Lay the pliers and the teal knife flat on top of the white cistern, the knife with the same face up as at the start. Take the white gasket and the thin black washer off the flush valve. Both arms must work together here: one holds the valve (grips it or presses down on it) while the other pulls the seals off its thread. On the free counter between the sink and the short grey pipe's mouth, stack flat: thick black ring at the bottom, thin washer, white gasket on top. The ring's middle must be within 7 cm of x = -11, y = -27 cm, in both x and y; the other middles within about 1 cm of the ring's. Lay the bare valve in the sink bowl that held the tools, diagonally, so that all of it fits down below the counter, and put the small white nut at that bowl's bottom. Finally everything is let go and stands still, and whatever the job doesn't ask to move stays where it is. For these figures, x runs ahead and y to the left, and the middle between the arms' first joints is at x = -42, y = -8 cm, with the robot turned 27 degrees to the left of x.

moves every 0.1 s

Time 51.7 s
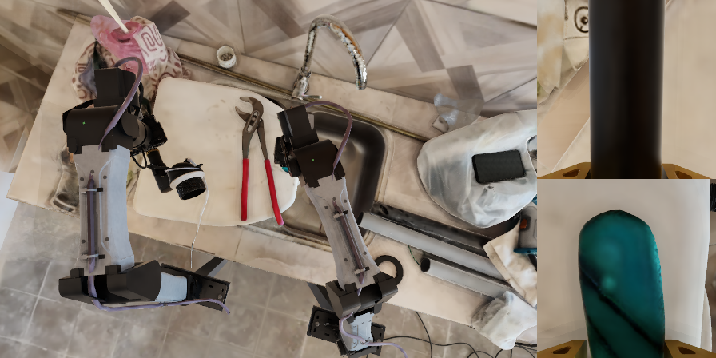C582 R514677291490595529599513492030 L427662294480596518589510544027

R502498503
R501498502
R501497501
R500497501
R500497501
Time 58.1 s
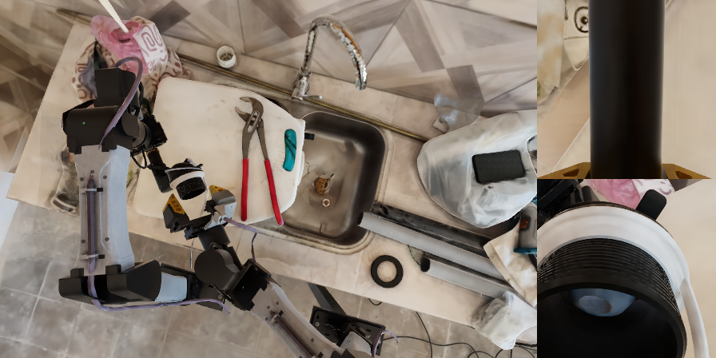C582 R457656263453516587572564527093 L427662294480596518589510544027

R493484514502499503500
R493483514502499504500
R493486514502499503500
R493487514502499503500
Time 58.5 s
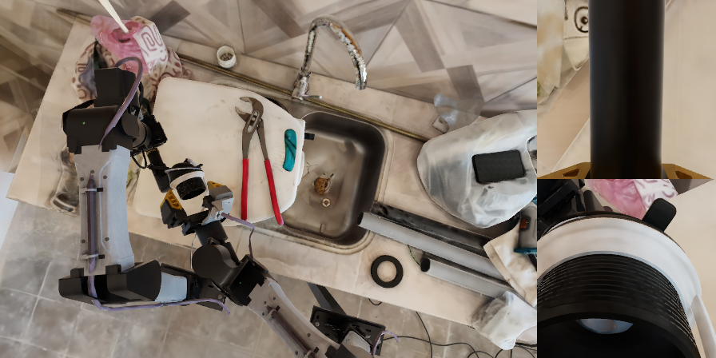C582 R456656265453515587571565527093 L427662294480596518589510544027

R494486513502499503500
R495485511502499503500
R496483509502499503500
R497484508502498503500
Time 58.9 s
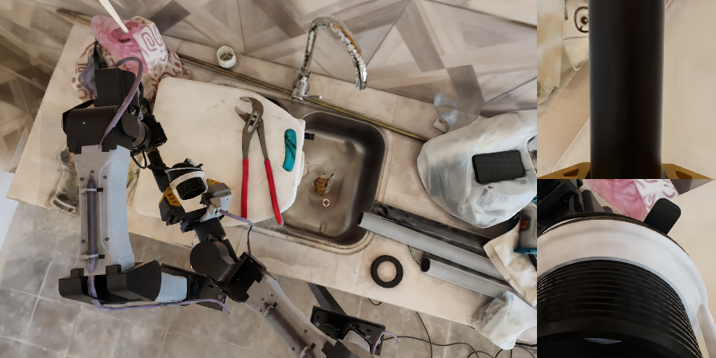C582 R455656266453515587571565527093 L427662294480596518589510544027

R498485507502499503500
R498485507502499503500
R498485507502499503500
R498487506
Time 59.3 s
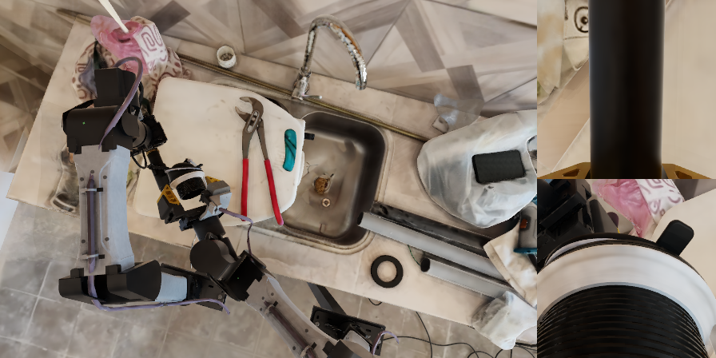C582 R455653268453513587570566529093 L427662294480596518589510544027

R499493503
R499498501
hold
hold
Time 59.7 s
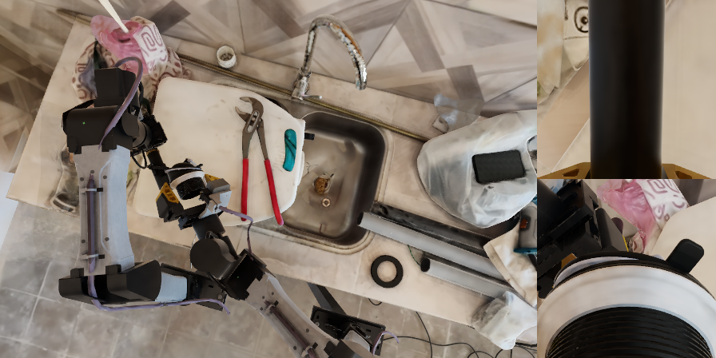C582 R455652268452512587569566529093 L427662294480596518589510544027

hold
R500500500499500500478
R500500500499500500478
R500500500500500500489
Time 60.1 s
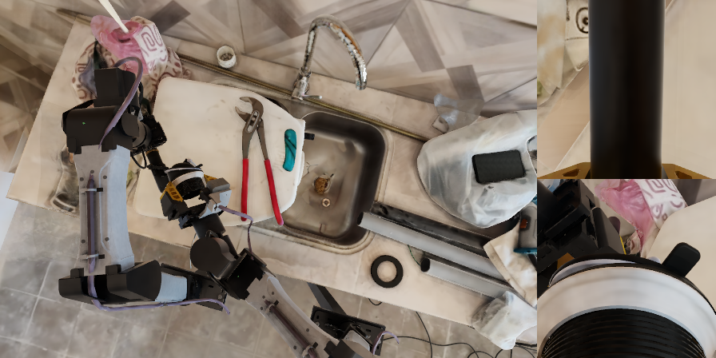C582 R455652269452513587570565529076 L427662294479596518589511544027

R499498499500500501495
R499499499500500502495
R499499499500500502495
R500499497500500501505
R501498495
R504498491
R508497486
R512496480
R516495473
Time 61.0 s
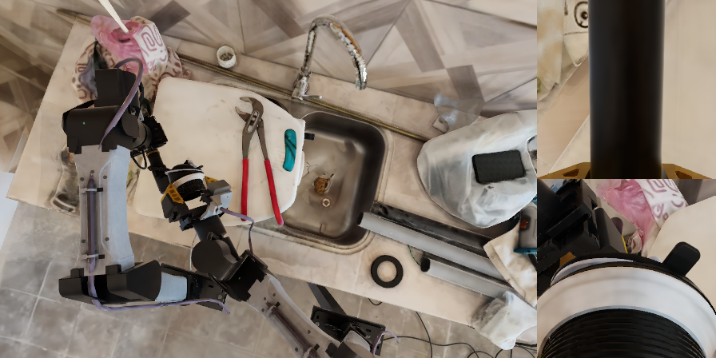C582 R456652267452512587570565530076 L428662293480597517590511543027

R518494469 L500499502
R518494468 L497499503
R516492471 L497500500
R515492474 L497500500
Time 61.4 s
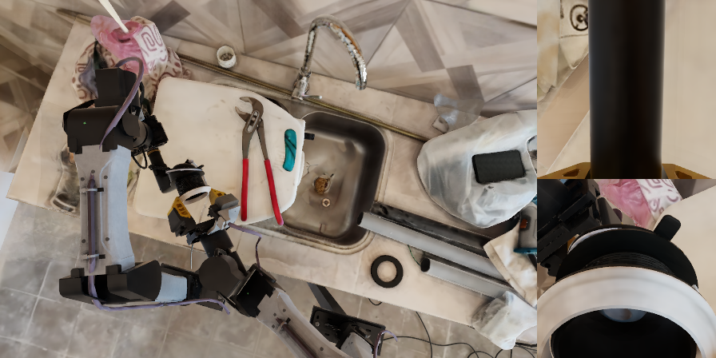C582 R459651260452513587570566529076 L428662294481596518590510543027

R513493478 L498500499
R512495483 L498500498
R511498489 L498500498
R510500491 L499500499
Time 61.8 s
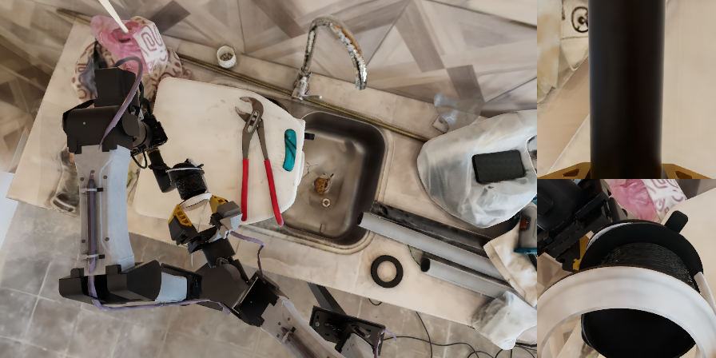C582 R460650257451512586569566530076 L428662294480596519589510544027

R510500492
R509500492
R509499492
R509499492
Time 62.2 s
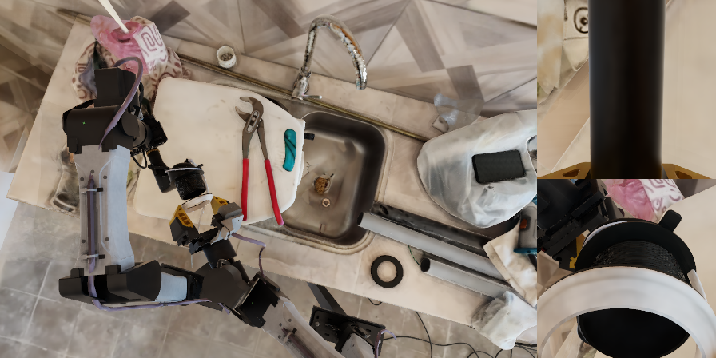C582 R461650256451512587569566529076 L427662294480596519589510544027

R507498494
R504500497
R502502499
R500502499
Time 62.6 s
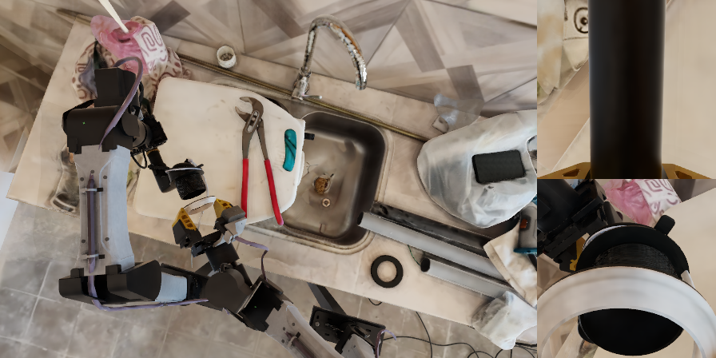C582 R463649255452512587569566529076 L427662294480596519589510544027

hold
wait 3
R508502496497500499500
R516504491495501499500
R533507484490502498500
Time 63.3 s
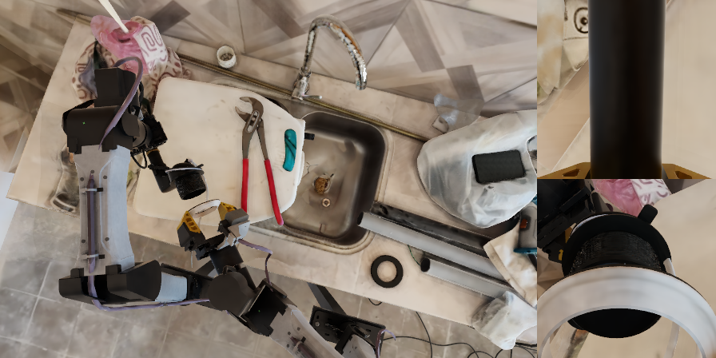C582 R466652252453518587572564526076 L427662294480596519589510544027

R546510480486504498500
R556513481483506498500 L509500498500503501490
R560514485481507499500 L518500497501506501490
R562518488479508499500 L536499495501512502490
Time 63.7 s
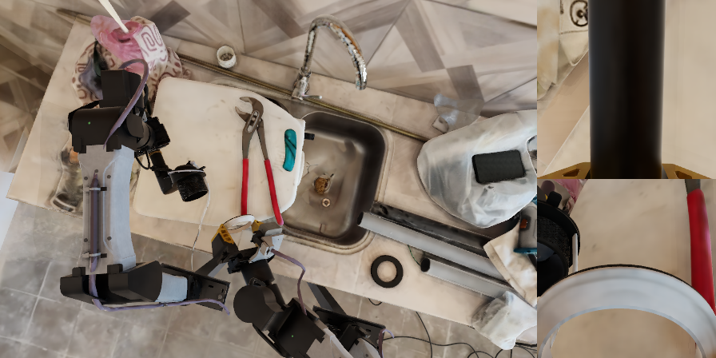C582 R486657244462539584580560509076 L430664293480596517590512541027

R559520487478507500500 L553494495504518502490
R556521485478506500500 L563491495506521503490
R555522484478505500500 L564491493505522503490
R554523483478505500500 L562493493505522503490
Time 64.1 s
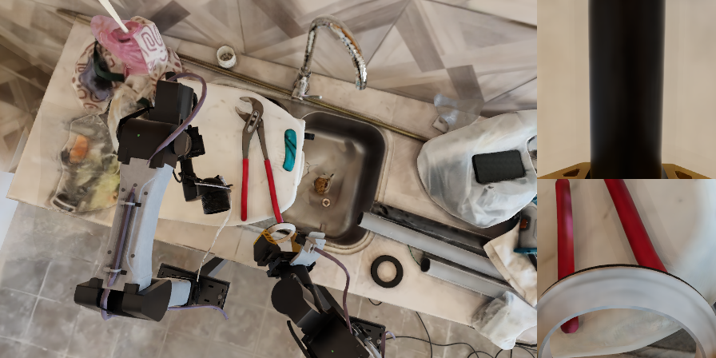C582 R509664238473561574583554486076 L451663291482596524597513519027

R553525482478504499500 L561494494505522503490
R552526481478504499500 L561494494505521503490
R552527480478503498500 L561494494505521503490
R551527479478501498500 L562494495505521503490
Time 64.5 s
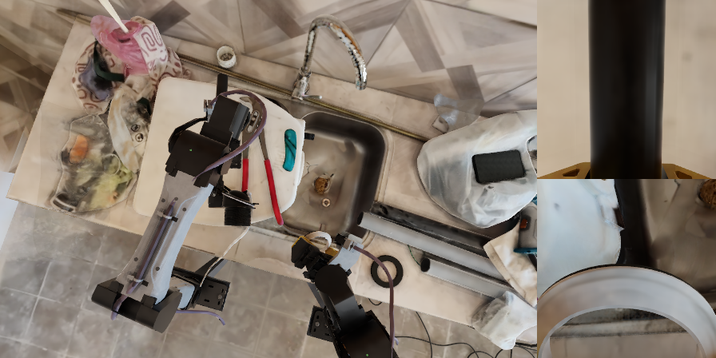C582 R531672232484579559582543464076 L473662288486594530599516495027

R550527479478500497500 L562494497506521503490
R549527478479499497500 L564495501507522502490
R550526479479498497500 L566496503507522501490
R551527479479498497500 L566497503507522501490
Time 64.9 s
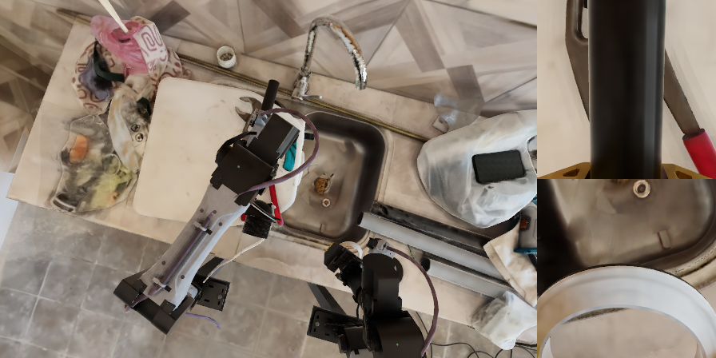C582 R549679224492591541580530449076 L491662286492593536595518475027

R551528480479497497500 L567497503508522500490
R552527480481496498500 L568497503508522499490
R553527479481496498500 L568497503509522499490
R551525479483496499500 L569498503509522498490
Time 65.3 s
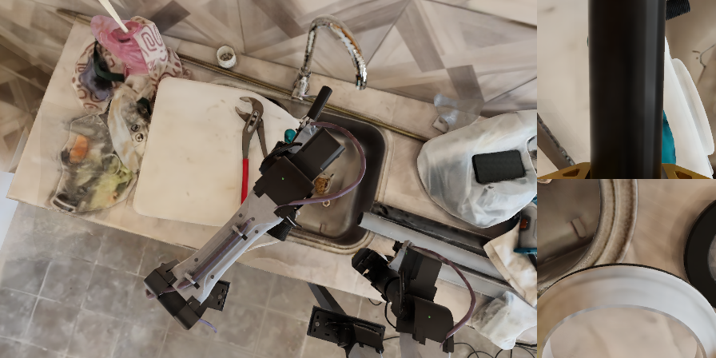C582 R571690216498599517577512438076 L515663285503590544585520452027

R548524479484496499500 L569498502510522498490
R542520482487496499500 L569499502512520497490
R537516485489496499500 L569499502513519496490
R528510492493496499500 L565500503514517496490
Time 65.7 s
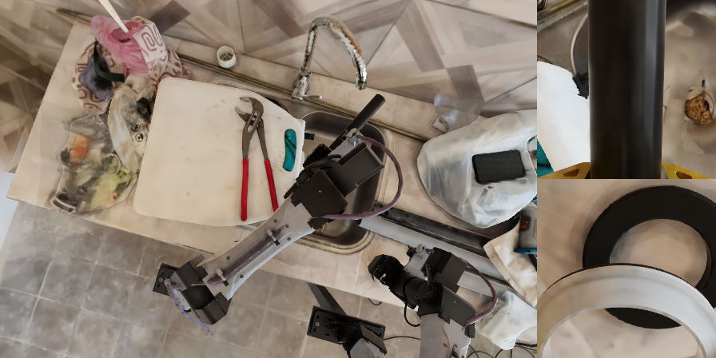C582 R582697208497600502577503437076 L538664285518584551574523437027

R522506497496497499500 L561500503515515496490
R515501503499498499500 L553500504515512496490
R512499505 L548499504514510496490
R509498507 L538499503511507497490
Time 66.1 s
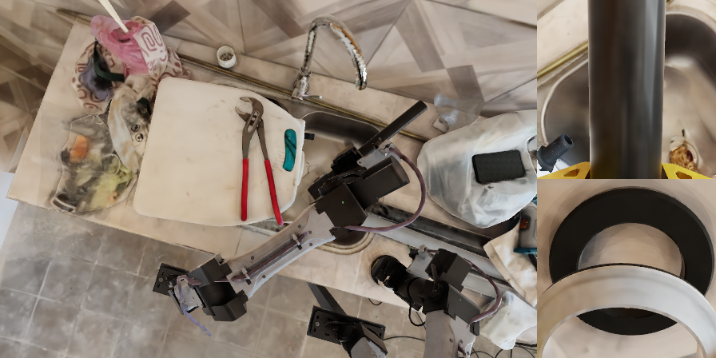C582 R585698207497600499579501439076 L554666285530575559567528431027

R509498507 L532499503510506498490
R509498507 L525496503508504498490
R509498507 L520493504507503498490
R507498506 L515491503505502497490
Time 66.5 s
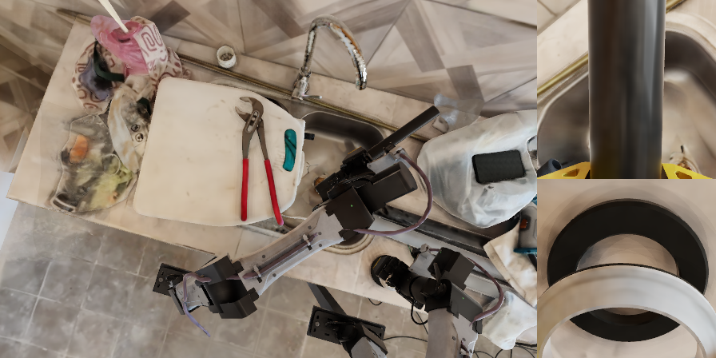C582 R586698208498600499579501439076 L560668285532572561564531430027

R504498504 L512491504504502497490
R502499502 L510492503504501497490
L510492503504501497490
L509493502503501498490
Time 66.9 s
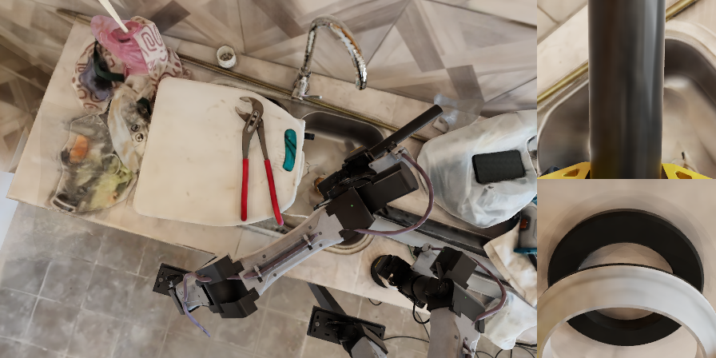C582 R587698208498600499579501438076 L561667286533571562564532430027

L508494501502501498490
L508494501
L506496501
L504498501
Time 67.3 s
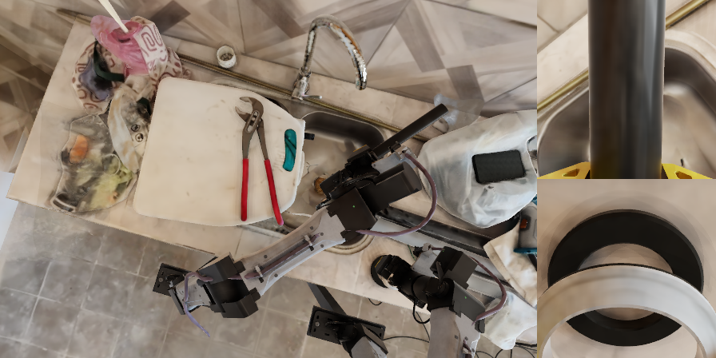C582 R587698208498600499579501438076 L562666286534570563564532430027

hold
hold
hold
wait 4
R499503500 L497514498501498501490
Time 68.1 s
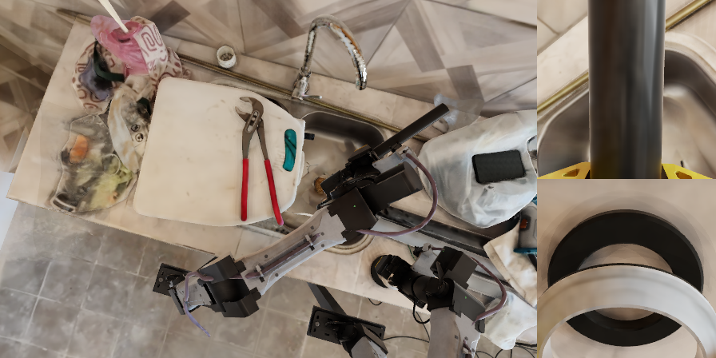C582 R587698209498600500579501438076 L563665286535569564565532430027

R499506500 L495529496502496501490
R498510499 L490547493502494504490
R496510496 L485542491499494506490
R494512493497500502500 L485535492500493504490
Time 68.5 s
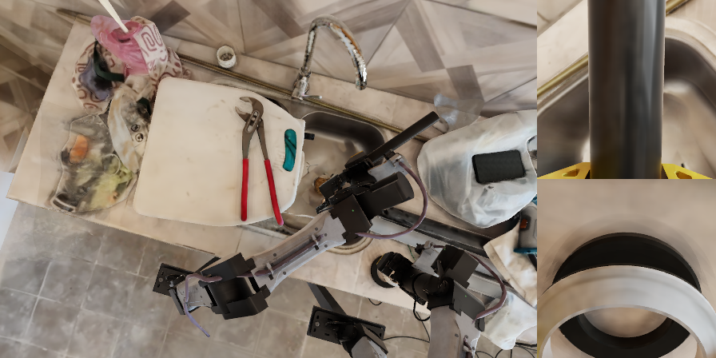C582 R589698211500600502579501438076 L563676285532567567566535433027

R493515491497500502500 L486535495502492502490
R492517491496500502500 L482547493501491504490
R490516489496500503500 L483539492500492505490
R490514489496500503500 L484542493500492504490
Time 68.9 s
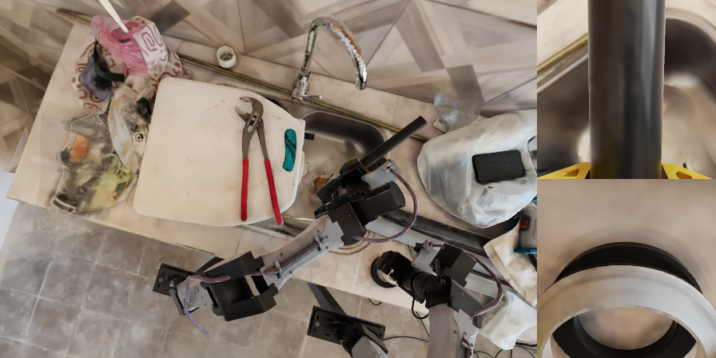C582 R589700211501600503579501438076 L562685284528565571570537439027

R490514489496500503500 L484546494501492503490
R491514490496500503500 L481555493500492504490
R491513490496500503500 L481548493499493506490
R490513490496500503500 L481548495498495504490
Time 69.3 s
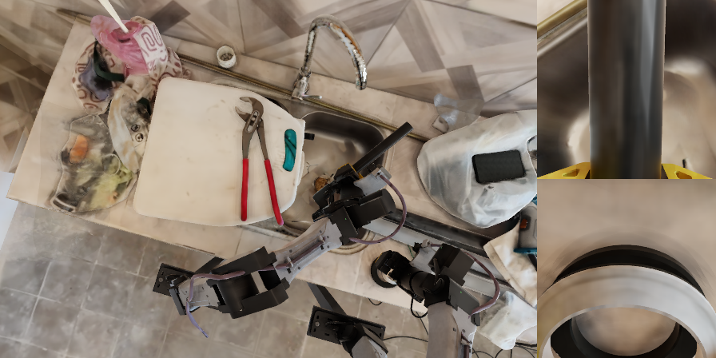C582 R589702211500600502579501438076 L560697283524563574573539443027

R490513490497500502500 L482546497498497501490
R490514489496500502500 L481552497497498500490
R490513489496500503500 L480546496495499503490
R491512489496500503500 L479549497493501503490
